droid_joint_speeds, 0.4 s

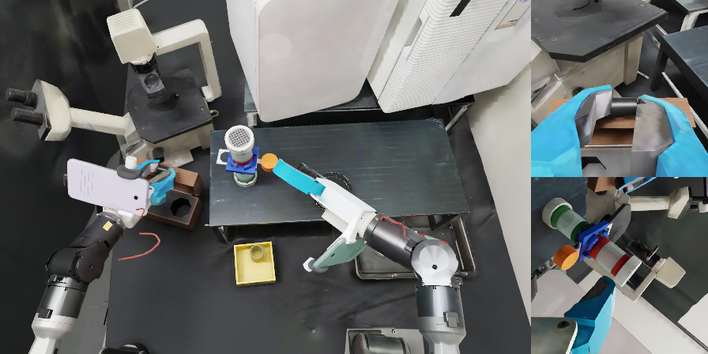R joints -5 58 -50 67 56 -68, 340 -107 291, 66 68 -33, -24 60 76, 76. L joints -7 68 -55 -16 26 159, 413 187 167, 81 -29 -50, -34 -94 0, 25. Camera 57 -44 910, 40 -2 -92, -5 -100 0

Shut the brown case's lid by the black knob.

[0.00, 0.00, 0.00, 0.00, 0.00, 0.00, 0.37, 0.13, -0.30, 0.15, -0.07, 0.26, 0.11, 0.85]
